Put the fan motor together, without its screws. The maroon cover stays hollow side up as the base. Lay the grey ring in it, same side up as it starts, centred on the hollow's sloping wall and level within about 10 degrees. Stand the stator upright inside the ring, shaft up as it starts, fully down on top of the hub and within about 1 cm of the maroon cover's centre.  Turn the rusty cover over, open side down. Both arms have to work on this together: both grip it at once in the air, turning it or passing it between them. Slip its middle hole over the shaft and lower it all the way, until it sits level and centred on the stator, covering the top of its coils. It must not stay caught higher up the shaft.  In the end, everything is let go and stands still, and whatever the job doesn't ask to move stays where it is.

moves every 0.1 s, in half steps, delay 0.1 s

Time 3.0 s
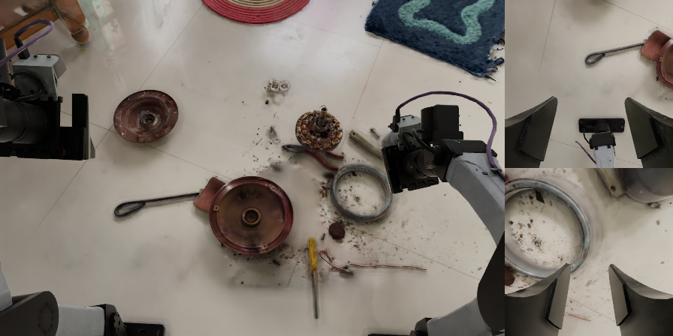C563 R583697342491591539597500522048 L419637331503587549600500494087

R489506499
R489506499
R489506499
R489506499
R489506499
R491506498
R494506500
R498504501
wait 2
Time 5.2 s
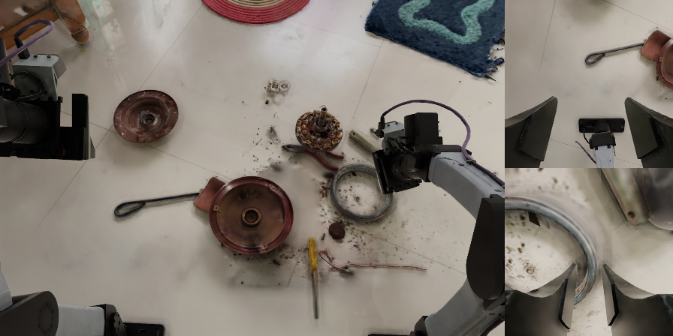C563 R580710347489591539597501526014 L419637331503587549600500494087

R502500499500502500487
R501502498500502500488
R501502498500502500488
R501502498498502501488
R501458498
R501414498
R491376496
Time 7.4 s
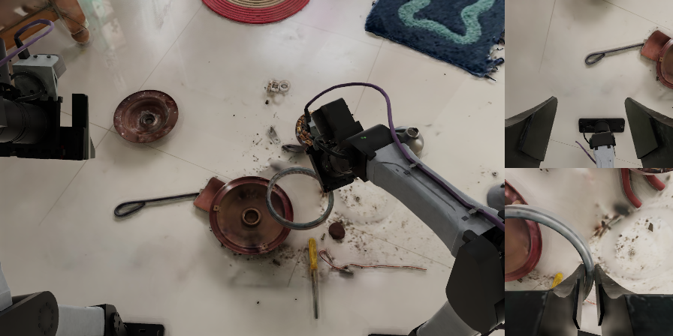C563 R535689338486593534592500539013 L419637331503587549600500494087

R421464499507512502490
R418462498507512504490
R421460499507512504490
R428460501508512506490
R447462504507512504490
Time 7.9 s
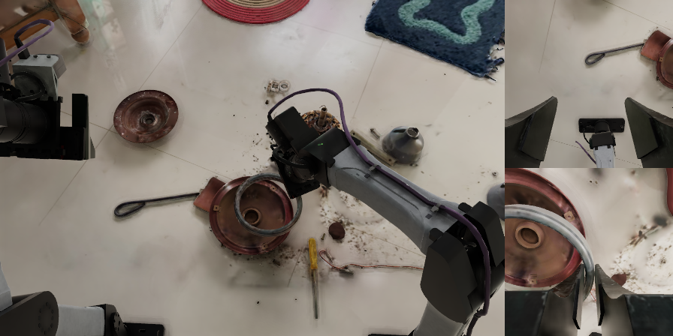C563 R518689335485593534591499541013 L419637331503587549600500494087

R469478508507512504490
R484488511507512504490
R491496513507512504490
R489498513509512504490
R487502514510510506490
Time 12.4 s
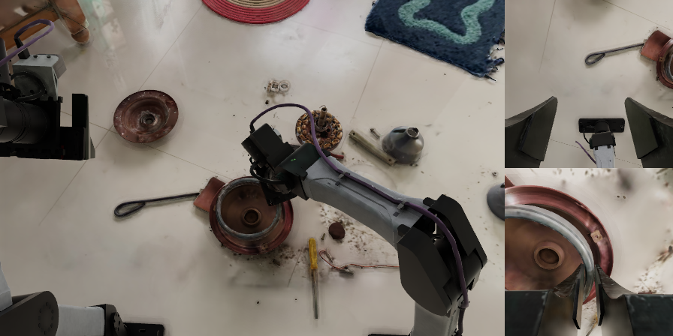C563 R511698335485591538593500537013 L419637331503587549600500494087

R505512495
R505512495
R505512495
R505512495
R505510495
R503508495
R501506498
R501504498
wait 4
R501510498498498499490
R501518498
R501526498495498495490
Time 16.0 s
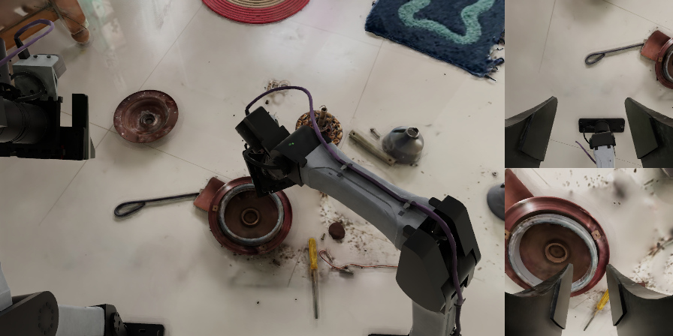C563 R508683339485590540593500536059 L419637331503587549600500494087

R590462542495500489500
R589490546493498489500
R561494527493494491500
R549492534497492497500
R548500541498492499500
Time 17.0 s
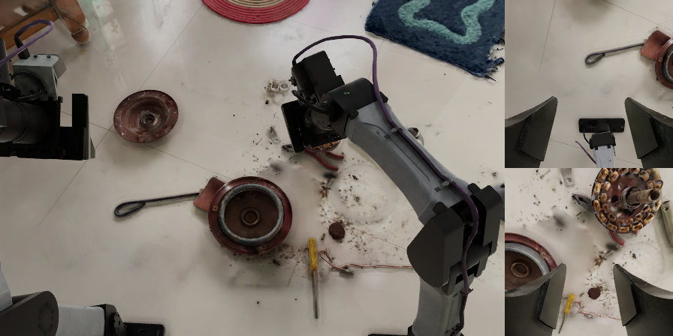C563 R530675360488588545595498530060 L419637331503587549600500494087

R533502559505494505500
R531502552505494503500
R522502544503492503500
R520500542503492503500
R521502538503494503500
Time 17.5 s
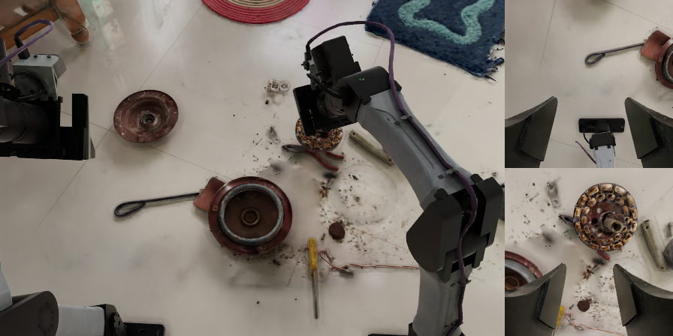C563 R536674369485586550596499529060 L419637331503587549600500494087

R522506533501494502500
R516506529501494502500
R513506525501494502500
R512508522501494502500
R512506522501494502500
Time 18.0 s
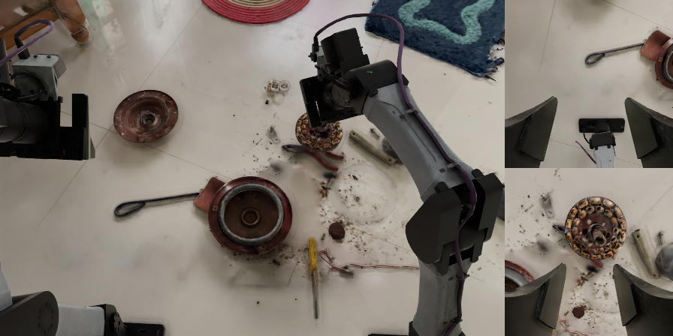C563 R539674374485584551596500528060 L419637331503587549600500494087

R513506525501494502500
R512506522500494500500
R508508514498494501500
R507508509498494501500
R504508507498494501500
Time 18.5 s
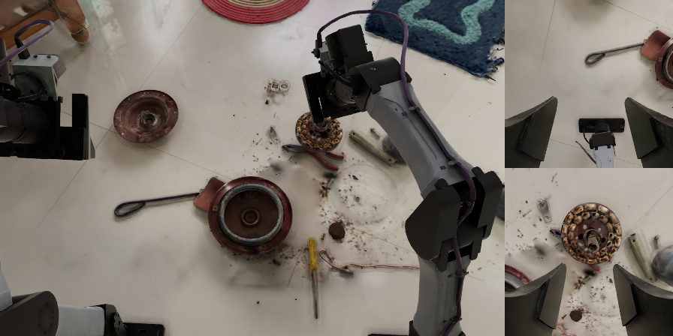C563 R540674376485584552596500528060 L419637331503587549600500494087

R506508507498494499500
R506508507498494499500
R506508507498494499500
R506510507498494499500
R506510507498494499500
R505510505
R505508503
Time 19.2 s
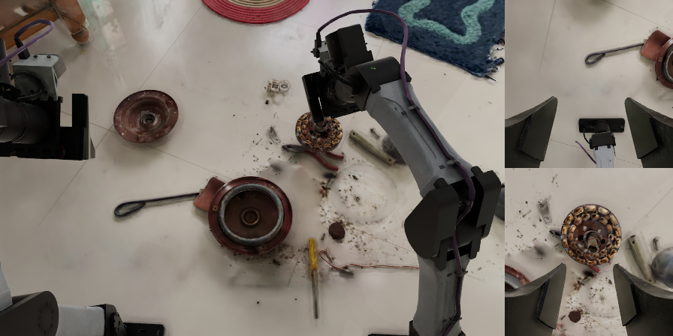C563 R540674377484584552596500529060 L419637331503587549600500494087

R505506503
R505506503
R505506503
R505506503
R505506503
R505506503
R505506503
R505506503
R502504499
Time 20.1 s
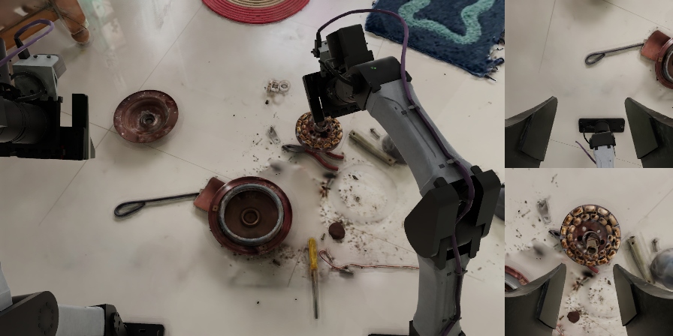C563 R541674377484584552595500530060 L419637331503587549600500494087

hold
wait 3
R496518509
R493538519
R491552527
R489556534
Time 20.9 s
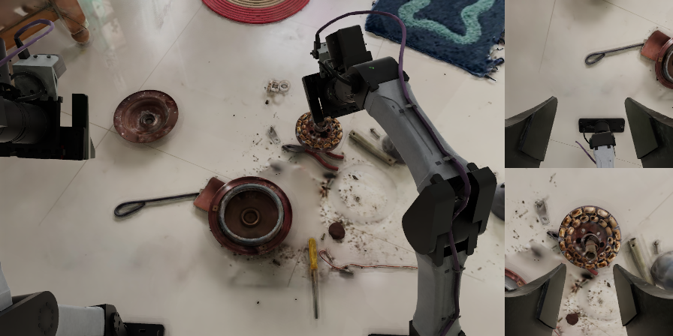C563 R540678378484585551595500531060 L419637331503587549600500494087

R488542532
R490530530
R492510525507500502500
R493496519507500504500
R494492516507500502460
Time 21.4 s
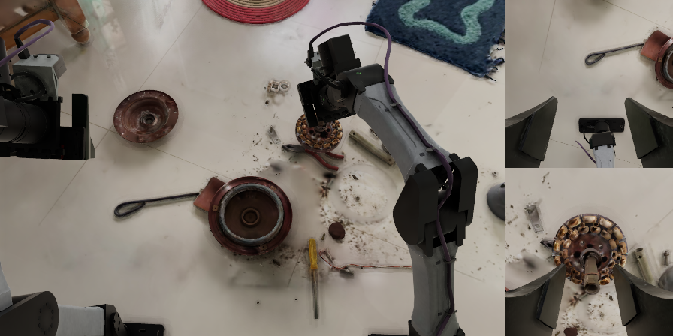C563 R539686382484586549595500531060 L419637331503587549600500494087

R497492511505500503460
R497494511505500503460
R498498509504500501479
R495500505502502501487
R495500505502502501487
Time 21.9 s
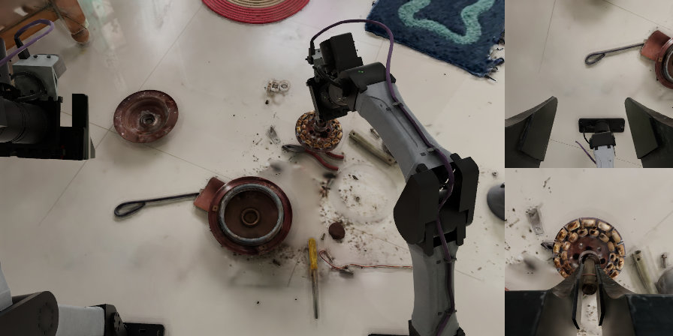C563 R539686383483585550595500531014 L419637331503587549600500494087

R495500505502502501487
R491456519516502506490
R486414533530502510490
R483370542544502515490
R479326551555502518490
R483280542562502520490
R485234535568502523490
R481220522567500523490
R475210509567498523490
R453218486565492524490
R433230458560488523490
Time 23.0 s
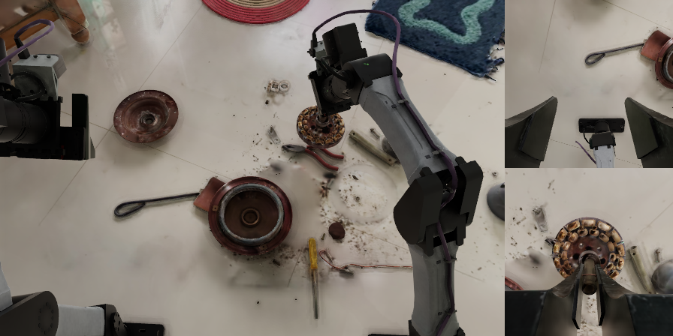C563 R539677382483584551595500532014 L419637331503587549600500494087

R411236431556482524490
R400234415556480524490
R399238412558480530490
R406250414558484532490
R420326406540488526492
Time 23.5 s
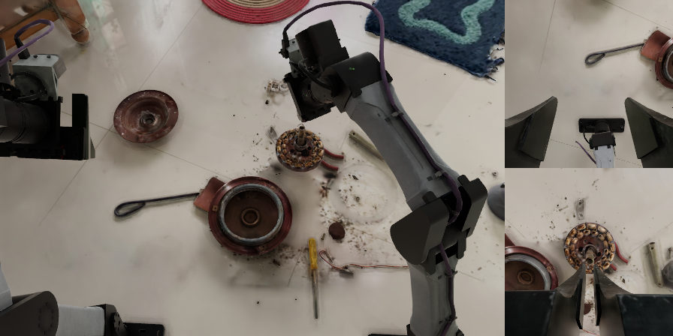C563 R521651366469575559588500547000 L419637331503587549600500494087

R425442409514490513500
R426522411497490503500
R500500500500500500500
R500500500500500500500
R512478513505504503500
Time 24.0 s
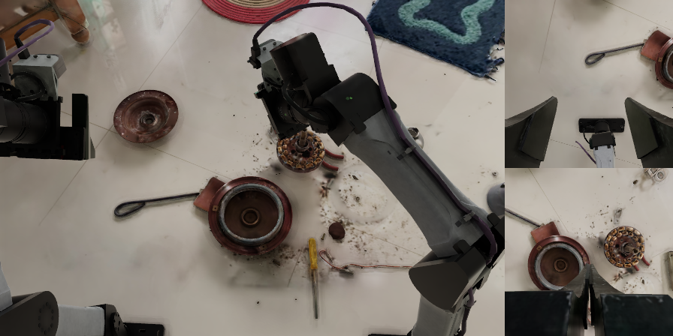C563 R509646354460572557583502556000 L419637331503587549600500494087

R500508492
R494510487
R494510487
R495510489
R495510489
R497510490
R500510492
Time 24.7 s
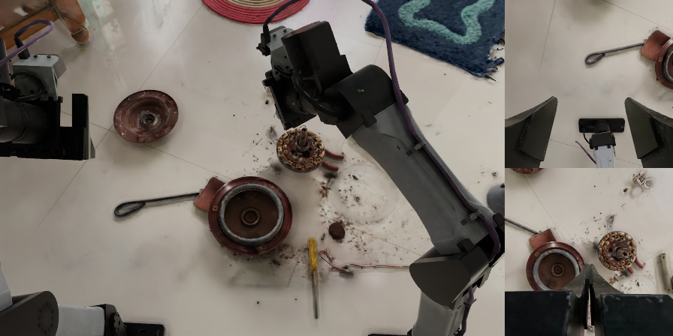C563 R510644356460570559584502554000 L419637331503587549600500494087

R500510492
R500510492
R500508492
R500508494
R500508494
R502508493
R502508493
R502508493
R502508493
R502508493
R503504495
R501498498
R501494498
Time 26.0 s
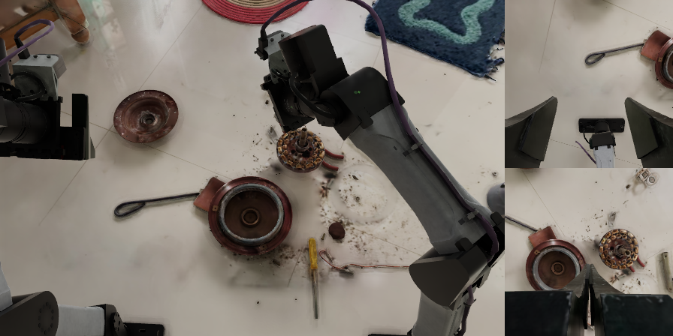C563 R510646355460571558584502555000 L419637331503587549600500494087

R501494498
R501496498
R504494499
R504496499
R504494499
R504496499
R504494499
R504494499
R504494499
R504494499
R504496499
R504494499
R504496499
R504494499
R504496499
R504494499
R504496499
R504494499
R504496499
R502496499
R502498499
R500500500
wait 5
R502496501
R502494501
R501494502
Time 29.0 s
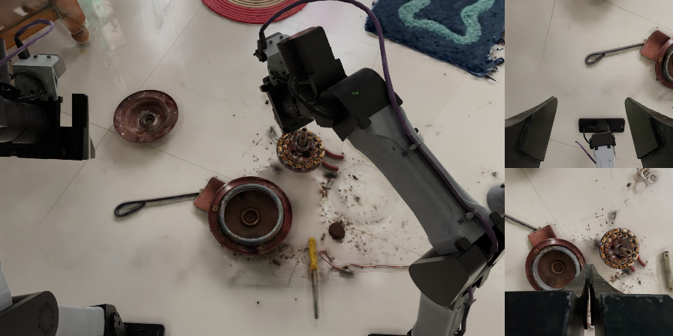C563 R510647355461572557584502555000 L419637331503587549600500494087

R501492502
R501492502
R501492502
R501492502
R501492502
R501492502
R521514507493504496540
R543534513483508490540
R547540514480508489540
R561558517473510485521
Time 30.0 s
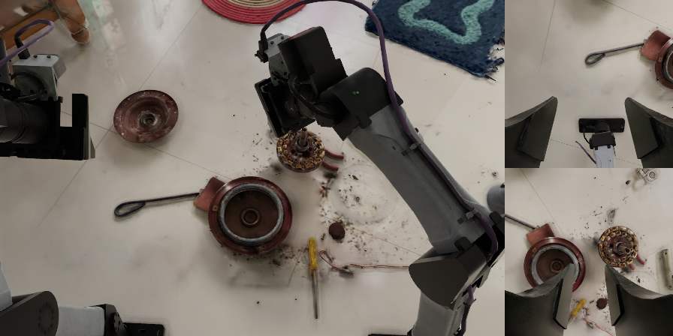C563 R512648355463574557585502553041 L419637331503587549600500494087

R567574517468510482516
R557568509469508484506
R556572507466508482500
R553568504469506484500
R551568505469504484500
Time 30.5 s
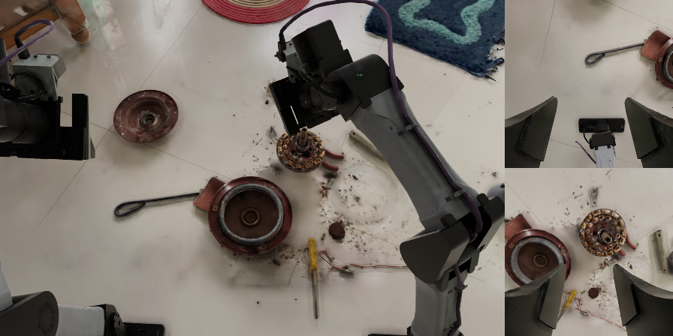C563 R523658360475584548589501545060 L419637331503587549600500494087

R540568503473502487500
R524560504481500491500
R511554501484498494500
R507552502486498495500
R506552507488498495500
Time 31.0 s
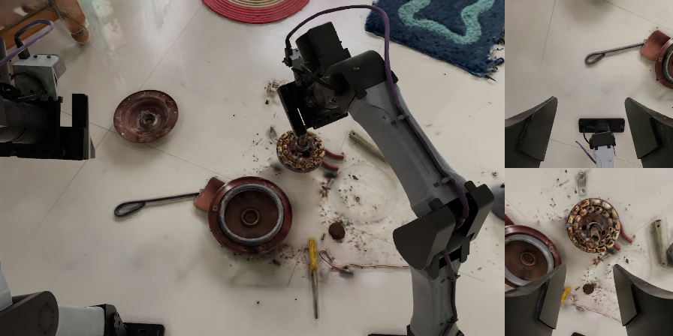C563 R527664361480588543591500542060 L419637331503587549600500494087

R507554509489498497500
R504550513491498496500
R504548513491498498500
R504546515493498498500
R504542513493498498500
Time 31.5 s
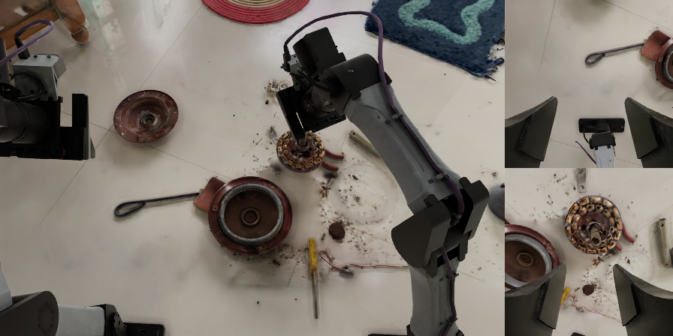C563 R527669361481589540591500542060 L419637331503587549600500494087

R505536511493498498500
R505532511493498498500
R507532509493498498500
R507532509493498498500
R507530509493498498500
R507530509493498498500
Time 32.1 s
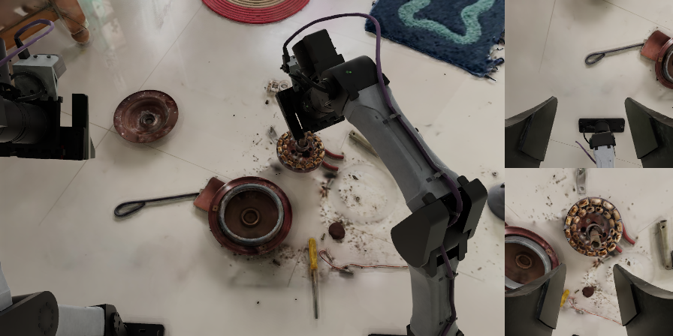C563 R527670362481589541591500542060 L419637331503587549600500494087

R506530507493498498500
R506530507491498498500
R506530507491498498500
R506530507491498498500
R508528506493498498500
R506526507494498500500
R505522505494498500500
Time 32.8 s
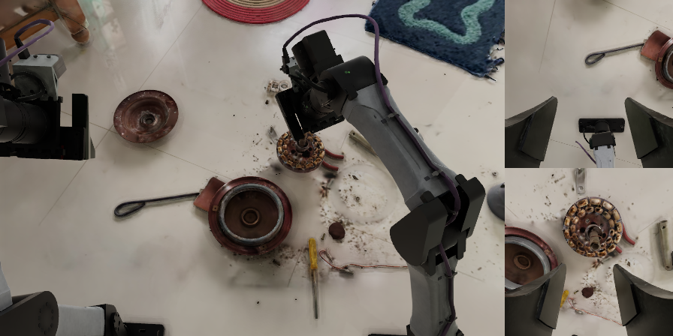C563 R528671362482590540591500542060 L419637331503587549600500494087

R503518503
R501520502494498500500
R501518502494498500500
R501518502
R501516502
R501514502
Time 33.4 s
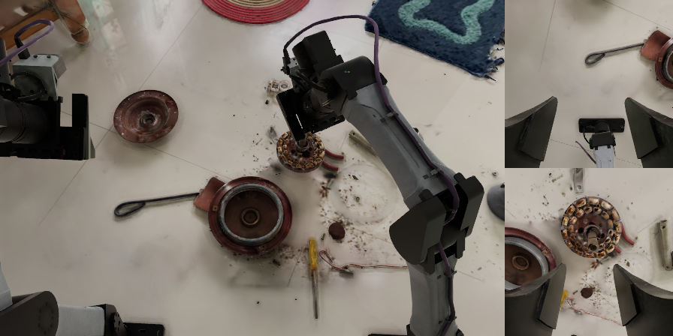C563 R528672363482590539591500542060 L419637331503587549600500494087

R501512502
R501512502
R501510502
hold
hold
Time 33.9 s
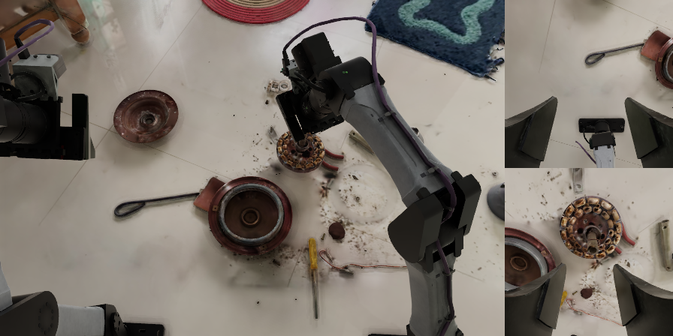C563 R528674363483591538591500542060 L419637331503587549600500494087

hold
R497520511
R494540522
R490556530
R487560535
R485550529
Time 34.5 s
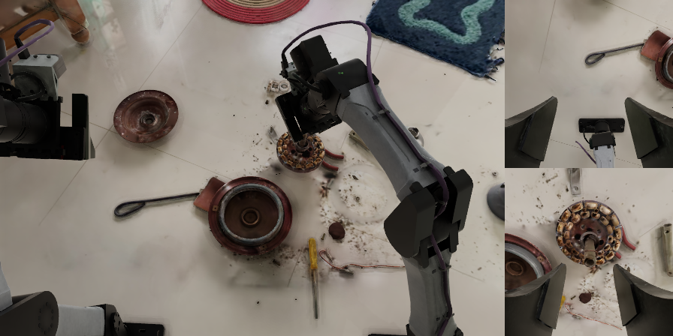C563 R528679366483591537591500542060 L419637331503587549600500494087

R488542524
R492530515
R494524508
R496518501501498502460
R498518499498498501460
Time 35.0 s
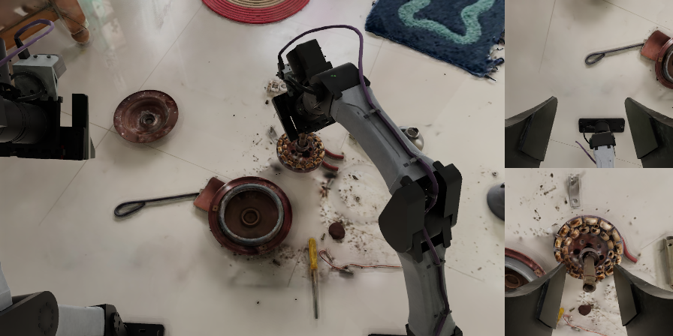C563 R526683369482591538591500542045 L419637331503587549600500494087

R499516498498498501460
R498506501501498502479
R498506501501500502487
R498506501501500502487
R498506501501500502487
R492472510510500508490
R489436520522500511490
R485402527531498516490
R480366534541498522490
R485326527546500525490
R487284522552500525490
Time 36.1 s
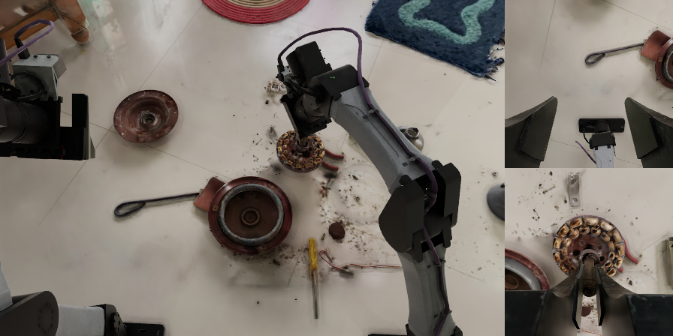C563 R526685369482591538590500543014 L419637331503587549600500494087

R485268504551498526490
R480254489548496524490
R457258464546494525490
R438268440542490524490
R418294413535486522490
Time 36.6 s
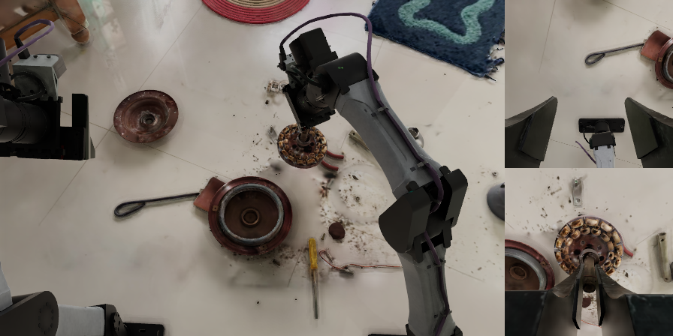C563 R523664369476585548589500545000 L419637331503587549600500494087

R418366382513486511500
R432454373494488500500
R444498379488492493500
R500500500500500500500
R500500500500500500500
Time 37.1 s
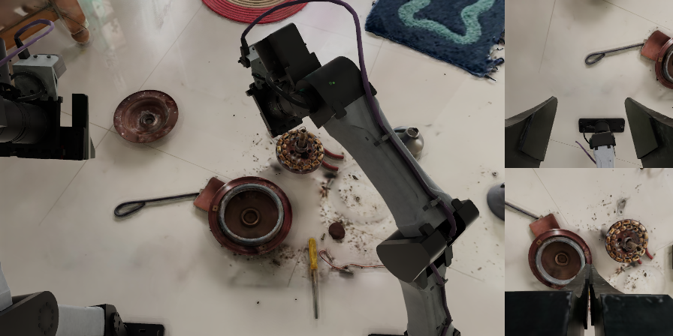C563 R505652351465581547582502557000 L419637331503587549600500494087

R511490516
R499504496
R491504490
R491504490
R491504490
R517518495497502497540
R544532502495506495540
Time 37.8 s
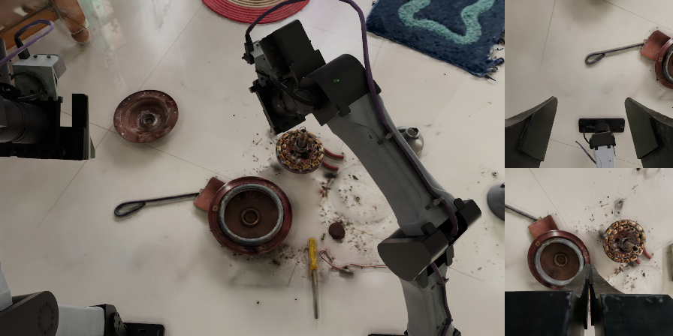C563 R507651354466581548584503555006 L419637331503587549600500494087

R554524506497508497540
R564492515507510502521
R572472522512512507516
R562466516514510506506
R561478518512508505500
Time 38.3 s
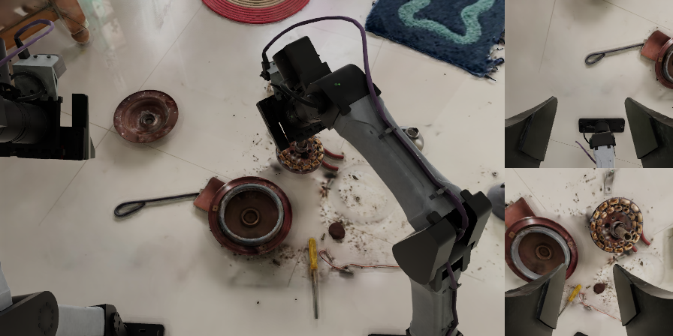C563 R519664354475587542587501549059 L419637331503587549600500494087

R555490518509508504500
R554496516507506502500
R539484512509504504500
R516482514512502505500
R500480515512500507500
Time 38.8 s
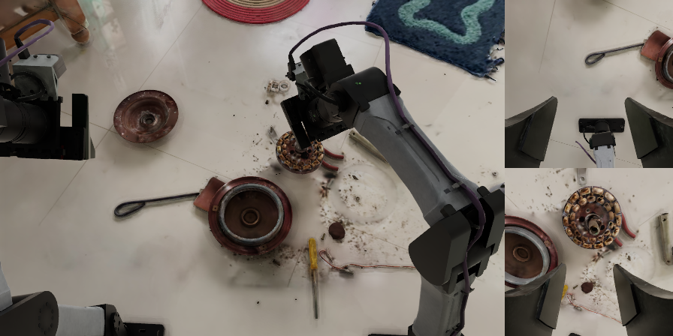C563 R530670357480589542590500544060 L419637331503587549600500494087

R498484515512500507500
R497486513510498506500
R499490511510498506500
R499490511507500504500
R499494511507500504500
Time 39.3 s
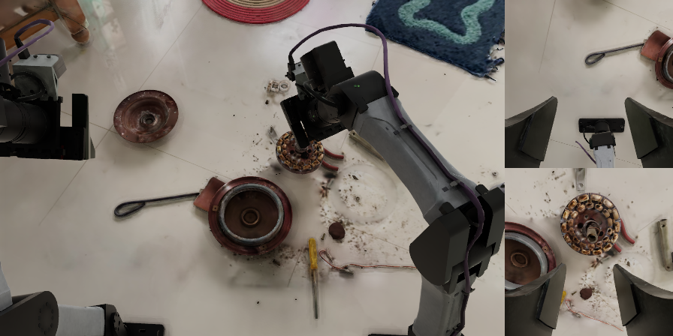C563 R529672359479587544590500544060 L419637331503587549600500494087

R499492513507500504500
R502498514505500505500
R503496510
R502496508
R502496506
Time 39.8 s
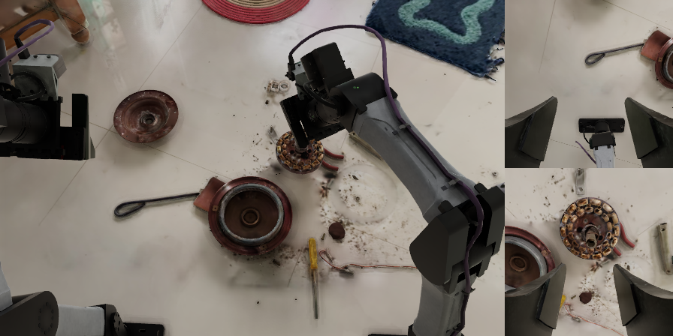C563 R529672361478586545590500544060 L419637331503587549600500494087

R501494504
R501496502
R501496502
R502496501
R502494501
R502494501
R501494504
R501492504
R503494503
R503492503
R501494504
R501492504
R501494504
R503494503
R501492504
R501494504
R497510513
R492526523505500503500
R488542530
R486552531
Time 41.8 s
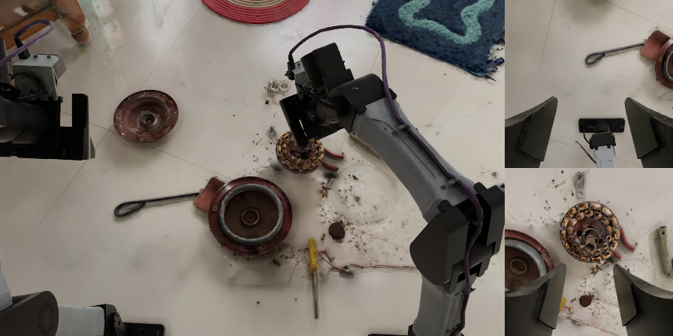C563 R528674363477585547590500544060 L419637331503587549600500494087

R487544528
R490534525
R492524523505502503500
R491524521
R493526519
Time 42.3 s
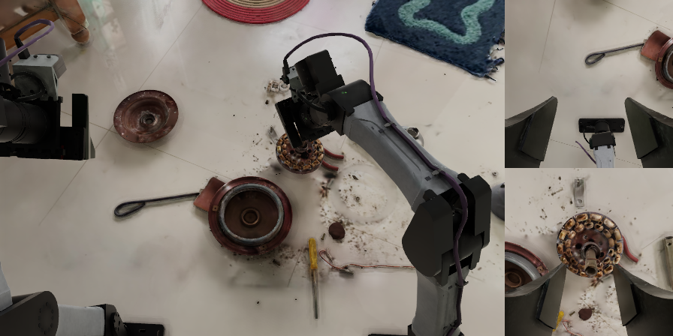C563 R526681366477585547590500544060 L419637331503587549600500494087

R494522514
R495522512
R495522512
R493524512
R494522510
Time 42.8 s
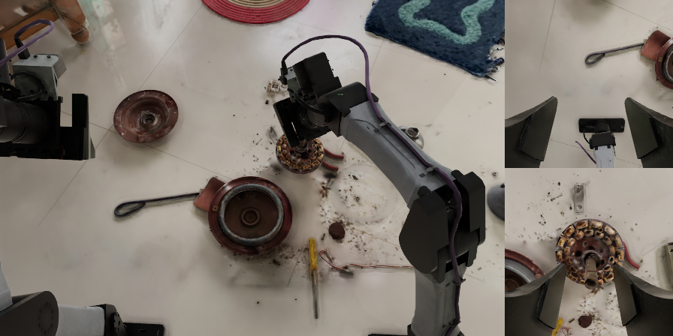C563 R525683368476584548590500544060 L419637331503587549600500494087

R496518507
R497512505
R499508504
R499508504
R499508502498502501460
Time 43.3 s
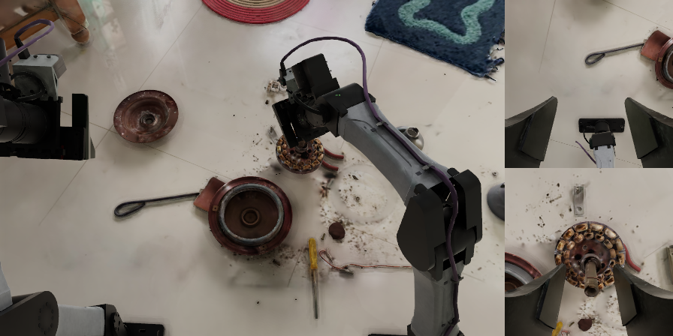C563 R525684369477585548590500544060 L419637331503587549600500494087

R499508502498502501460
R499508502498502501460
R499508502498502501479
R499506502499500502488
R499506502499500502488
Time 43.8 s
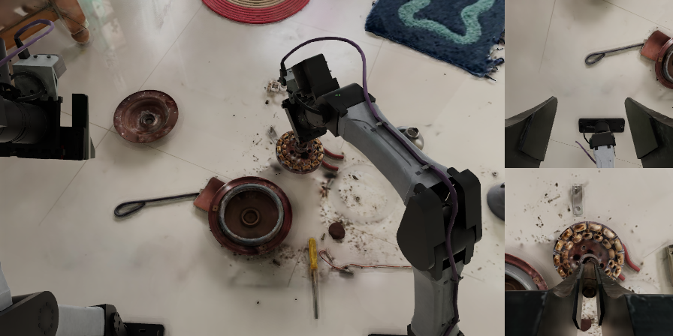C563 R525685369477585548590500544013 L419637331503587549600500494087

R497506503500500500488
R497506503
R499506502
R499506502
R499506502
R499506502
R499506502
R499506502
R499506502
R499506502
R499506502
R499506502
R499506502
R499506502
R499506502499502502514
R499506502500500500514
R499506502500500500512
hold
R501488498
R501488496
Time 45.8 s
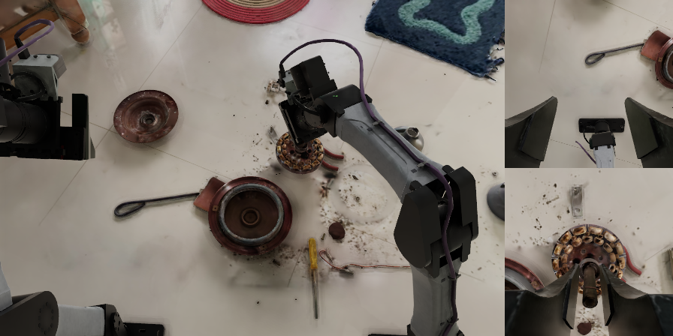C563 R525687370477585548590500544026 L419637331503587549600500494087

R502494493
R504500493
R506502490
R502494493
R503488495
R504488493
